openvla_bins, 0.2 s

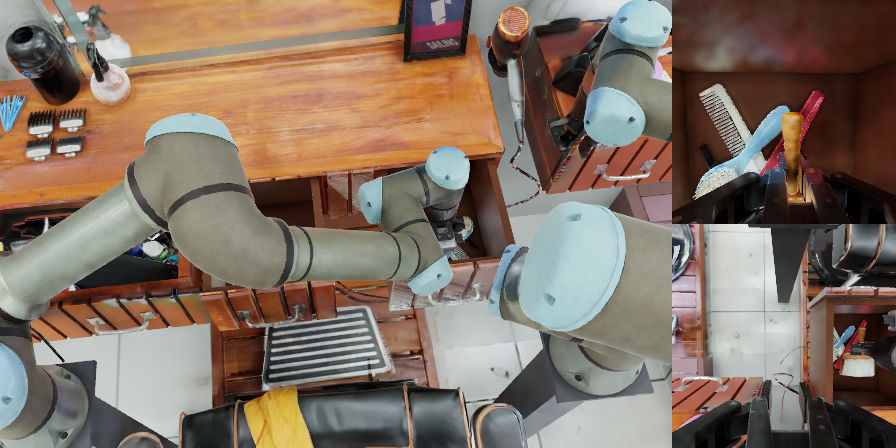R 423 -132 1160, 2 45 89, -99 10 -3, 30. L 200 38 1407, 2 45 89, -99 11 -3, 14. Camera 1334, -2 -45 -89

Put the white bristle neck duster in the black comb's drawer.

128 128 128 128 128 128 88 128 123 118 128 128 128 73
